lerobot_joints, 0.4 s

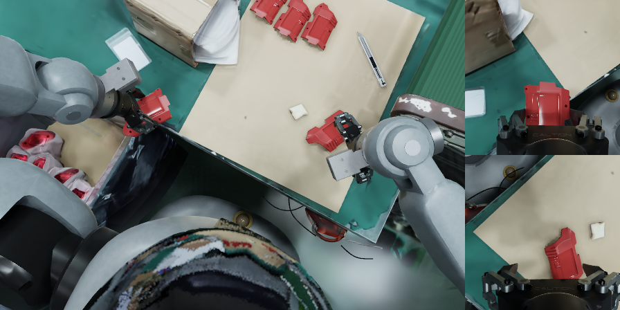R joints -25 43 -24 119 -40 -12 -87, 368 -131 87, 17 10 -98, 69 70 19, 101. L joints 91 27 -10 -133 -88 14 -14, 264 290 86, 25 -18 -95, -60 -80 -1, 70. Camera 112 18 993, 15 7 -99, 42 -91 0
{"right_j1.pos": -24.9, "right_j2.pos": 43.1, "right_j3.pos": -23.5, "right_j4.pos": 119.0, "right_j5.pos": -40.1, "right_j6.pos": -11.8, "right_j7.pos": -87.5, "right_grip.pos": 100, "left_j1.pos": 91.1, "left_j2.pos": 27.3, "left_j3.pos": -10.5, "left_j4.pos": -132.5, "left_j5.pos": -87.6, "left_j6.pos": 13.8, "left_j7.pos": -14.4, "left_grip.pos": 69}

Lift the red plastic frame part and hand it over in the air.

{"right_j1.pos": -3.1, "right_j2.pos": 51.3, "right_j3.pos": -43.5, "right_j4.pos": 101.9, "right_j5.pos": -25.3, "right_j6.pos": -2.3, "right_j7.pos": -87.6, "right_grip.pos": 100, "left_j1.pos": 82.5, "left_j2.pos": 31.5, "left_j3.pos": 8.1, "left_j4.pos": -131.4, "left_j5.pos": -88.5, "left_j6.pos": 2.3, "left_j7.pos": -11.7, "left_grip.pos": 29}
